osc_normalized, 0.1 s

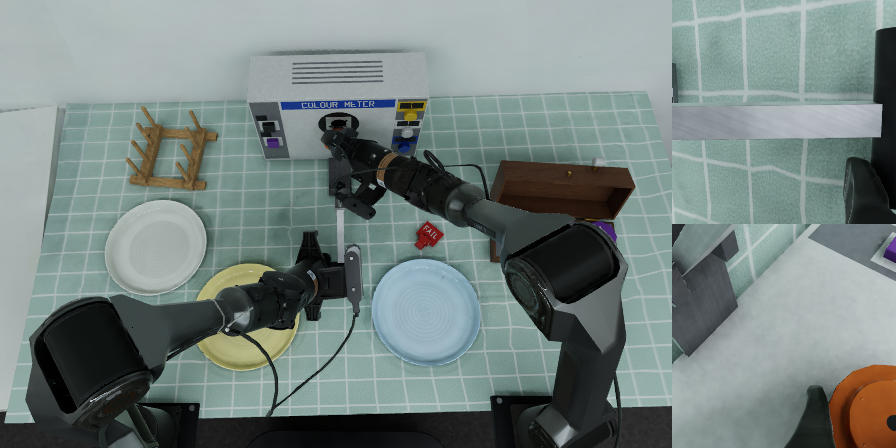R 460 6 112, 63 62 -46, 1 59 81, 50. L 263 32 33, 48 -23 -85, -87 -1 -49, 18. Camera 3 -5 858, 38 2 -92, 0 -100 -2

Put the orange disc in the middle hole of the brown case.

[0.001, 0.000, 0.004, 0.000, 0.000, 0.000, 0.83, 0.000, 0.000, 0.000, 0.000, 0.000, 0.000, 1.00]
